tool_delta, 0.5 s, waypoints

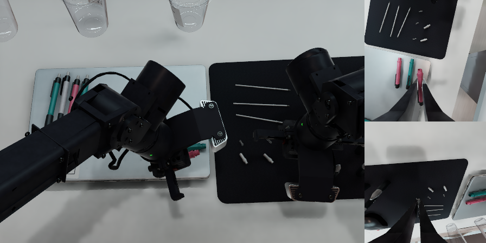R 169 787 330, -12 99 11, -99 -12 3, 6. L -18 770 314, 38 92 14, 25 4 -97, 9. Camera 849, -2 90 44, 100 2 0

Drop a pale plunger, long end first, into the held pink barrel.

R493559450428488609494 L515487459522610470491
